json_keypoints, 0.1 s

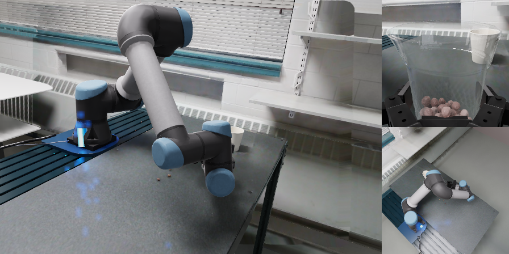R 497 65 76, -43 88 -20, 90 43 -4, 70. Camera 820 -839 532, -39 85 -35, 89 45 9
{"arm": {"points": [548.5, -40.8, 99.5, 456.1, 45.3, 77.5, 537.2, 84.2, 73.6]}}

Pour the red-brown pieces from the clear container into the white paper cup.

{"arm": {"points": [527.7, 12.3, 112.9, 448.0, 103.9, 96.1, 491.6, 126.4, 86.4]}}
